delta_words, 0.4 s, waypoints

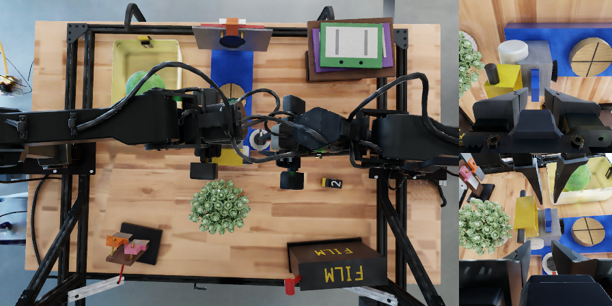R 66 538 34, -70 72 -2, 5 8 100, 24. L -37 563 53, 28 96 0, 4 -1 100, 19. Camera 737, -2 100 3, 100 2 0

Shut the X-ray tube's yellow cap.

R left 2 down 7 near 23 tipaway 3 ccw 1 tipleft 4 open 1 L left 29 up 20 near 8 cw 1 close 1
